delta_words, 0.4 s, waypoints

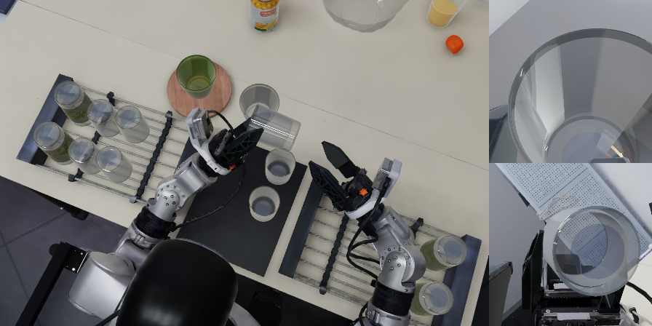R 122 761 247, -67 -32 67, 38 64 67, 70. L 26 757 301, 70 -63 34, -23 -65 -73, 58. Camera 1020, 0 95 30, 100 0 0

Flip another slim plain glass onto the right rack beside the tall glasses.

R left 8 up 3 away 1 tipaway 1 ccw 3 tipleft 3 open 1 L right 5 up 9 near 9 tipnear 1 cw 2 tipright 5 close 40
